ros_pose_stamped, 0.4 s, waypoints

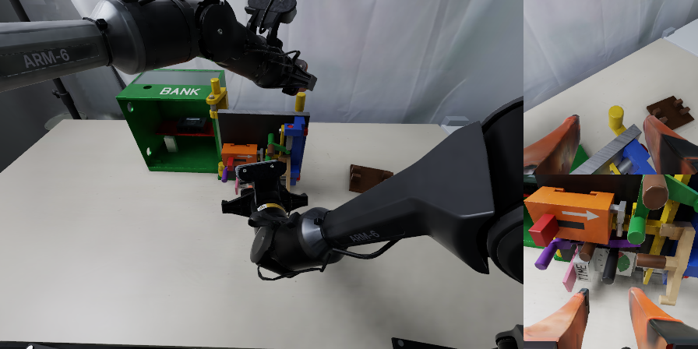R 335 -12 93, 88 11 -46, 12 -99 -1, 37. L 434 -65 298, 66 -54 -52, -65 -76 -2, 55. Camera -14 -12 481, 72 0 -70, 0 -100 0
right_pose: {position: {x: 0.3354, y: -0.0115, z: 0.0931}, orientation: {x: -0.852, y: -0.050, z: -0.520, w: 0.033}}
right_gripper: {position: 0.0365}
left_pose: {position: {x: 0.4337, y: -0.0650, z: 0.2983}, orientation: {x: 0.817, y: -0.305, z: 0.462, w: 0.158}}
left_gripper: {position: 0.0549}

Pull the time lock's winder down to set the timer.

right_pose: {position: {x: 0.3367, y: -0.0095, z: 0.0969}, orientation: {x: -0.850, y: -0.047, z: -0.524, w: 0.035}}
right_gripper: {position: 0.0363}
left_pose: {position: {x: 0.4311, y: -0.0652, z: 0.2762}, orientation: {x: 0.832, y: -0.303, z: 0.436, w: 0.158}}
left_gripper: {position: 0.0552}
